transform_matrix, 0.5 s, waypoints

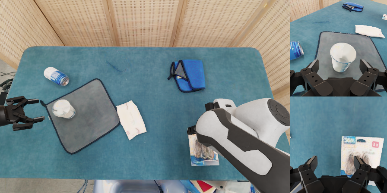R 382 -247 111, -1 26 -97, 3 -97 -26, 75. L 471 416 131, 39 -72 -58, -84 -53 10, 85. Camera 286 -21 773, 36 -1 -93, 0 -100 1
right matrix: 1.000 0.029 -0.007 0.382 0.030 -0.966 0.258 -0.247 0.001 -0.258 -0.966 0.111; gripper: 0.075
left matrix: 0.377 -0.842 0.385 0.471 -0.452 -0.530 -0.718 0.416 0.809 0.096 -0.580 0.131; gripper: 0.085

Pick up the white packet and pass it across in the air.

right matrix: 1.000 0.016 -0.024 0.465 0.029 -0.671 0.741 -0.153 -0.004 -0.741 -0.671 0.146; gripper: 0.065
left matrix: 0.810 -0.430 0.399 0.494 -0.267 -0.876 -0.403 0.290 0.523 0.220 -0.824 0.153
